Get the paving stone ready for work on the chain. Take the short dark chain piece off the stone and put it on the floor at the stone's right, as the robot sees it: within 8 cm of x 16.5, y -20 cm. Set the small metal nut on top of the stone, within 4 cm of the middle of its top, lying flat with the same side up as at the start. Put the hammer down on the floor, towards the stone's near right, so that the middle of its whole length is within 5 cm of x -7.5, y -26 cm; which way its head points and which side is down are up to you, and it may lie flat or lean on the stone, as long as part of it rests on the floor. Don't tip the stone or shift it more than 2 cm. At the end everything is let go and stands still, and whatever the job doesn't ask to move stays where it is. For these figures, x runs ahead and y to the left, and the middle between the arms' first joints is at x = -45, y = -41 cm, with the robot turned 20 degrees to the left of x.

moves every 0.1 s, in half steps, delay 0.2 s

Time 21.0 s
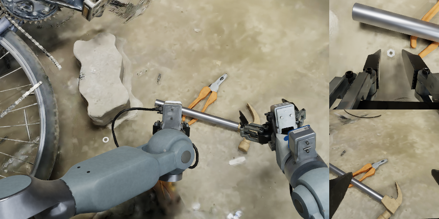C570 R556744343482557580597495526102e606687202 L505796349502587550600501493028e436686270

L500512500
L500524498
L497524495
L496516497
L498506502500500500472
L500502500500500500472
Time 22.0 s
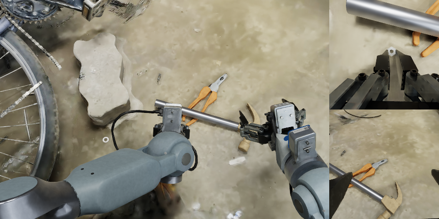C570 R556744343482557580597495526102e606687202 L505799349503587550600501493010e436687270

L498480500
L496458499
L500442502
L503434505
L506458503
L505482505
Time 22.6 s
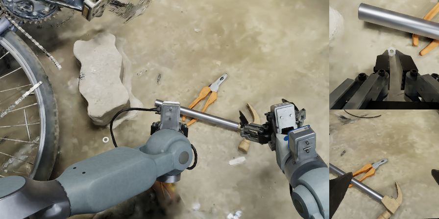C570 R556744343482557580597495526102e606687202 L503791348502587549600502493010e433685270

L502496502
hold
hold
hold
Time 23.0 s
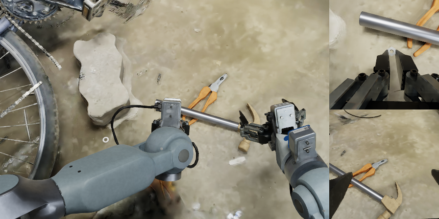C570 R556744343482557580597495526102e606687202 L504788348503587550600501493010e431684270

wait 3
L486480510500496500492
L471460518500494500492
L451436536500488500492
L437424544500484500492
L439436548502484498492
L444456543502486498492e477492493
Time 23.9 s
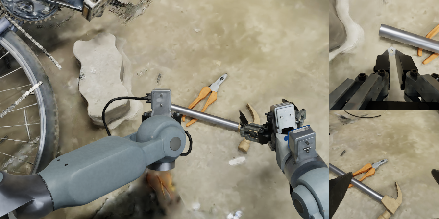C570 R556744343482557580597495526102e606687202 L494778353498587549600501501010e425681271

L444472537500488500492e483496492
L462482525500492500492
L458492527500490500492
L447496533500488500492
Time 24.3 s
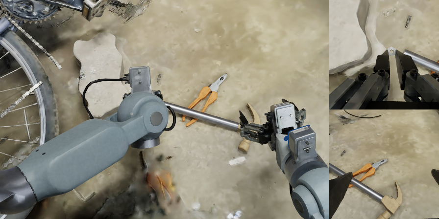C570 R556744343482557580597495526102e606687202 L484771361494587549600501510010e421678271

L429494543502486500492
L450496529502492500492
L454502528500492500492
L449508531500492500492
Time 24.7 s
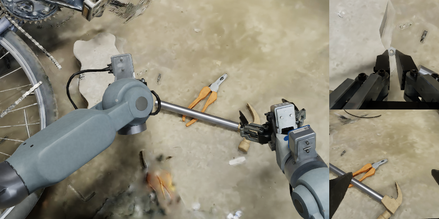C570 R556744343482557580597495526102e606687202 L474770367491587549599501517010e419677271

L440506536500490502492
L450506527500492502492e502502498
L465512521e505506497
L480522513
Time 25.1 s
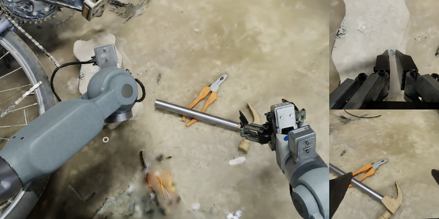C570 R556744343482557580597495526102e606687202 L464770374488587549598501522010e418676272

L483524508
L487520506
L487516504
L492514503
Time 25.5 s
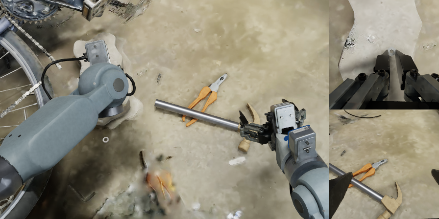C570 R556744343482557580597495526102e606687202 L461773376488587548597501523010e419676272

L494510503
L496512501
L498514502
L498514502
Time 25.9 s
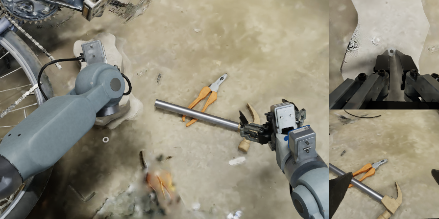C570 R556744343482557580597495526102e606687202 L459776377488587548597501523010e419676272

L500508500500500500520
L500504498500500500520
L502504498500500500516
L502504498
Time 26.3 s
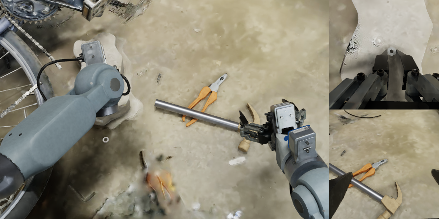C570 R556744343482557580597495526102e606687202 L458777377488587548597501523024e420676272

L502504498
hold
hold
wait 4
R492518503495490495460 L506478487502504500500
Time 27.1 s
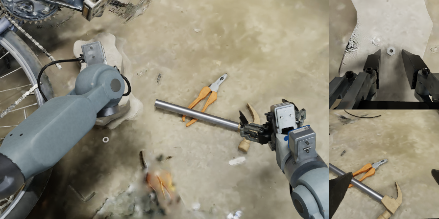C570 R556744343482557580597495526102e607687203 L458777377488587548597501523028e419676272

R483538506487480490460 L509456475506506501500
R483540510487478488460 L511444461510508501500
R484532510489480490474 L517446452510510499500
R485532506489480490487e542490562 L520448444510512499500
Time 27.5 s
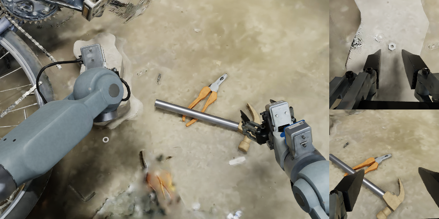C570 R554748343478562575594492534068e610687207 L458772374488585551598501521028e415676269

R493520505493488493494e538488548 L515464464506508499500
R493518505493488493500 L512470457506508499500
R488524502489484492500 L503466446510508501500e461496448
R489528507489482490500 L501464432512510502500e456492437
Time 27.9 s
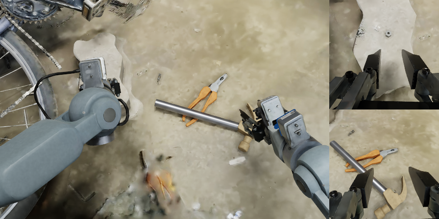C570 R551754344473569567588490546048e617686219 L461763365492581558599500515028e405673260

R493518507493488493500e528486548 L509474453508508499500
R493520505493488493500e529482552 L498472455508508499540
R494524503491484491500 L491466446510508499540
R490528503489482490500 L485466431510510501540
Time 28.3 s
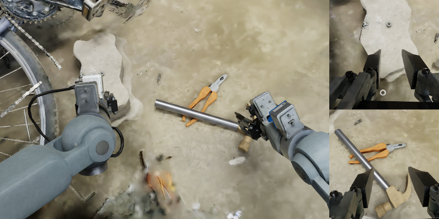C570 R549758346470575559582489556048e621684228 L460757355494576564600500509039e398671251

R495518505493486493500 L499476451506508501540
R495520505493486493500e519482555 L492478453506508499532
R494526503489484490500e519478565 L481468447510508499520
R493528505489480488500 L469468433510508501507
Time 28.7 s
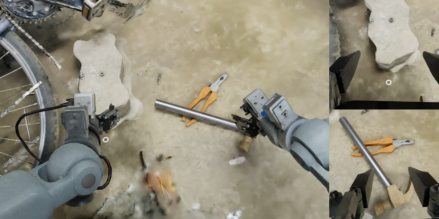C570 R547762346467580551575489565048e624682238 L458751345498572569600500503095e390665242

R493516505493488493500 L490480456504508501500e477474459
R495526505491484491500e514468577 L491484462502506500500e481478463
R491538505486474486500 L483472463506504499500
R490544511484470484500 L484482472
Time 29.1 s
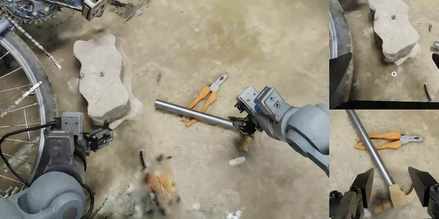C570 R545766346467584543567489573048e626678250 L454747336500569572600501498101e385659235

R492544513484472484500 L498494488
R492544511484474486500 L504498499
R494536511487478488500
R499530510491484489500
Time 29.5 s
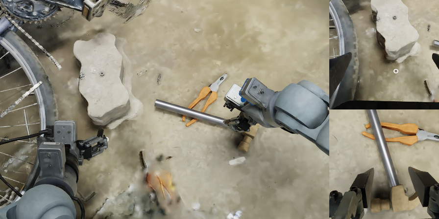C570 R542775347468591526550493586048e625671269 L452744332501567574600501497101e382655230

R501520506495490493500e484484544
R499516504495492495500e487482539
R503516506495492493500
R499516504495492495500
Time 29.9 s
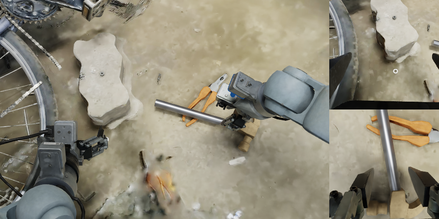C570 R541780348472595516540496592048e619669280 L452744332502567574600501497101e382655230

R498516502497492495500
R501516504497494495500
R498516502496494497500e483486532
R499510504e490482527
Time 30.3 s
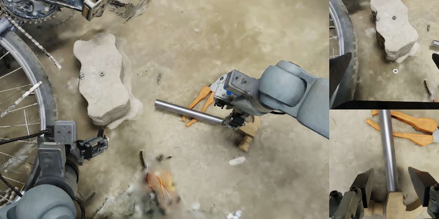C570 R540783348474596511535498594048e616668284 L452744332502567574600501497101e382655230

R505504505
hold
hold
hold
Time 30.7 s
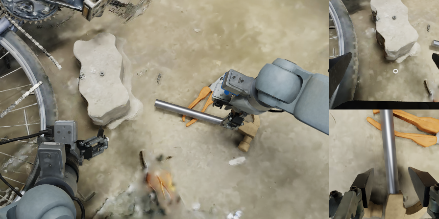C570 R540784348474596510534499594048e615666288 L452744332502567574600501497101e382655230

R500518502500494498500
R498534502500490500500
R500546500498492500500
R506552501498496498500
R504544499
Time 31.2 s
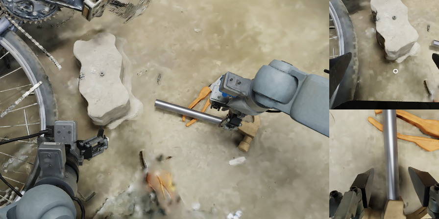C570 R539790349473596509529499596048e611668289 L452744332502567574600501497101e382655230

R505534497
R506518499500500498460e491498509
R505506497500500500460e497494508
R504500501500498500463
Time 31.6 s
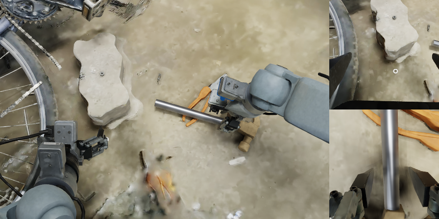C570 R539796349474596509528499596038e608670290 L452744332502567574600501497101e382655230

R502500500500498500480
R500500500500500500480
R500500500500500500479
R500478500
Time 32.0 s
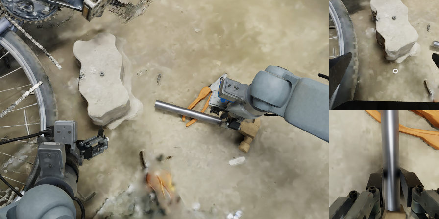C570 R539796349474596509528499596022e608669291 L452744332502567574600501497101e382655230

R500456500
R495432505
R487422508
R485448508
R487476506
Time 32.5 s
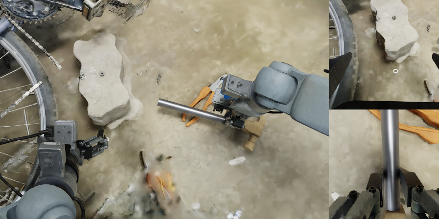C570 R541787348475597508528499596022e612666290 L452744332502567574600501497101e382655230

R492492501
R494494501
R494494501
R494494501
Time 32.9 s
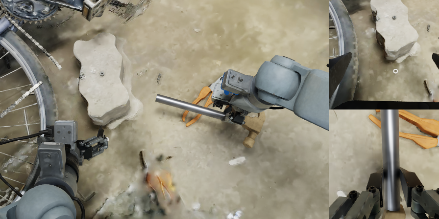C570 R540784349474596508527499596022e614664291 L452744332502567574600501497101e382655230

R495496503
R497498504
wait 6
R480490485500498498490
R460482470498496498490
R437478459498490500490
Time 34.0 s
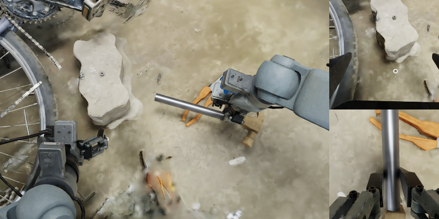C570 R540784348475597509528499596022e614664291 L452744331502567574600501497101e382655230

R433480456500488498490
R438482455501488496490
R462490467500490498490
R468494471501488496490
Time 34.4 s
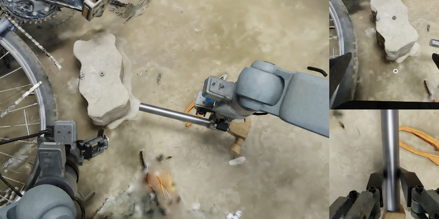C570 R526779340475597506523500597022e611661295 L452744331502567574600501497101e382655230

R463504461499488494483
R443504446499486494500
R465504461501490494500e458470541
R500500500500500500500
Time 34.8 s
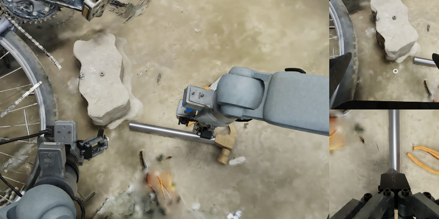C570 R516777334476597504516499599000e605655302 L452744331502567574600501497101e382655230

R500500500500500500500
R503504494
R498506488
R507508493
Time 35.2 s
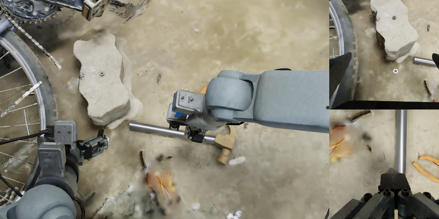C570 R513776333475597504514499599000e602652306 L452744331502567574600501497101e382655230

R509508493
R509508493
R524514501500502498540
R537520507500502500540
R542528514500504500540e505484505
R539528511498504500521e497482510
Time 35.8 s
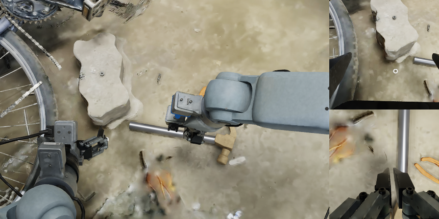C570 R515778334475597505515499599027e602652306 L452744331502567574600501497101e382655230

R534524515500502498509
R529520512
R520516505
R516516500500502500500e491488509
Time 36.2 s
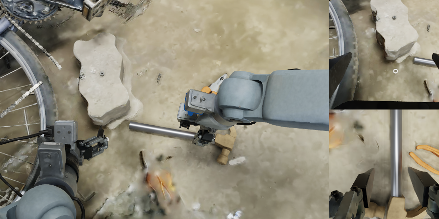C570 R521782337474597505517499599048e602650307 L452744331502567574600501497101e382655230

R514516500e488486513
R517516506
R513516506
R512516504500502500500
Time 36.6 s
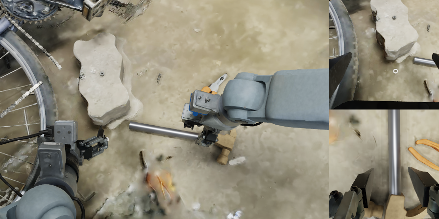C570 R523785337474596506518499598048e601649308 L452744331502567574600501497101e382655230

R508514497
R507508495e491490509
R505504497e490488511
R506502503
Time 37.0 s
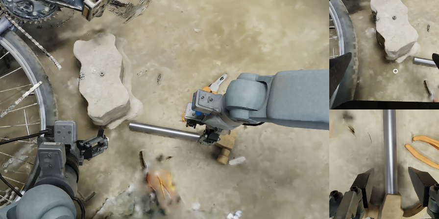C570 R524786337473596506519500598048e601649308 L452744331502567574600501497101e382655230

R504502501
hold
hold
hold
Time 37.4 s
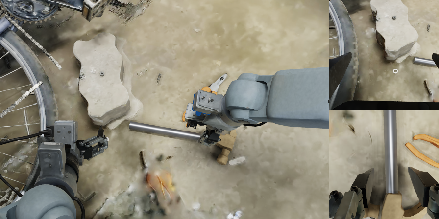C570 R524787338474596506518499598048e599649309 L452744331502567574600501497101e382655230

R502518500
R500536500
R500548498498502500500
R502550498
R502532500
R502520500
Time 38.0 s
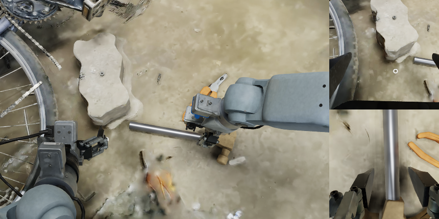C570 R524794338474596506519499598048e596652309 L452744331502567574600501497101e382655230

R500516502
R500512500500500500460e487500504
R500504498500500498460e491496505
R502500502500500498463
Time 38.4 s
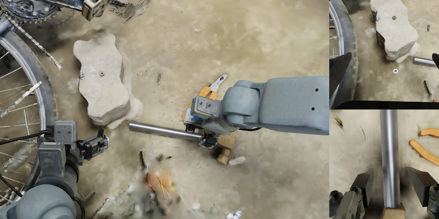C570 R524798338474596505520500598038e594655308 L452744331502567574600501497101e382655230

R498498500500500500479
R498498500500500500479
R498498500500500500479
R498486500
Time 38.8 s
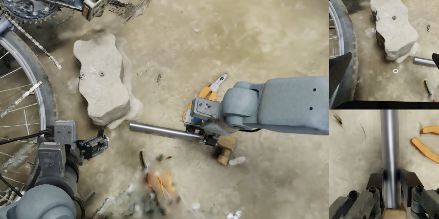C570 R524798338475597506520499598022e594654309 L452744331502567574600501497101e382655230

R498472500
R495460503
R493452507
R491468507
R489484507
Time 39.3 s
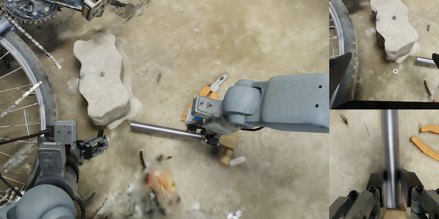C570 R526792337476597505520500598022e596652309 L452744331502567574600501497101e382655230

R494494503
R494494503
R495496505
R495496505
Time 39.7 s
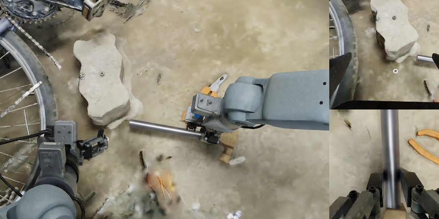C570 R525791337475597505520500598022e597650310 L452744331502567574600501497101e382655230

R495496505
R497496504
hold
hold
hold
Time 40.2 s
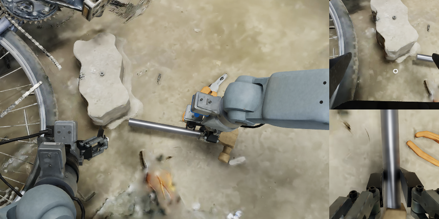C570 R524790338475597506520499598022e596650310 L452744331502567574600501497101e382655230

hold
R478500485500494500490
R458498470500490500490
R440498453500486502490
R444502452498484500490
R457504458498486500490e464500513
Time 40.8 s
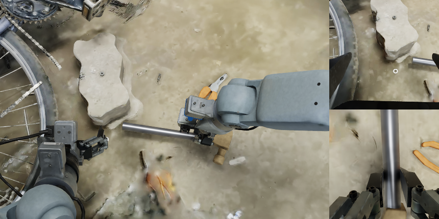C570 R517790334474596505515499599022e593650311 L452744331502567574600501497101e382655230

R468514467500490500490
R479522477500494498490
R484524482
R490522484500496498490
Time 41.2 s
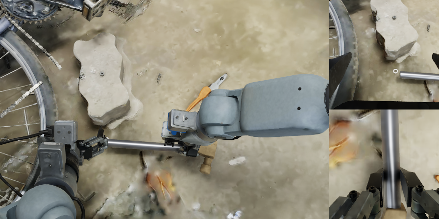C570 R509791328473596503508499600022e588651312 L452744331502567574600501497101e382655230

R494518487e477502505
R495514491e477500505
R499514496
R504516503
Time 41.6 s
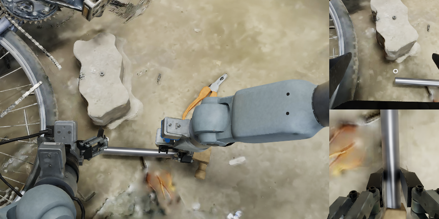C570 R506794325473596502506500600022e584653312 L452744331502567574600501497101e382655230

R504520499
R503520494
R503512494498498500524
R505506497498498500524
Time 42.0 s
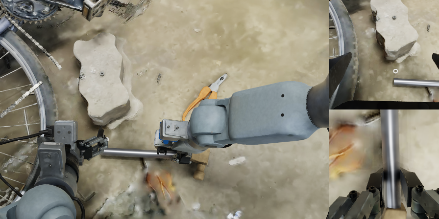C570 R506796325473596503506499600022e582654312 L452744331502567574600501497101e382655230

R506504499500498498521
R506506497500500498507
R507506495
R509508495
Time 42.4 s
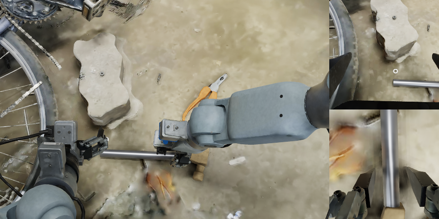C570 R505797326473596502506499600044e582655312 L452744331502567574600501497101e382655230

R507506495
R506504497
R502502498
hold
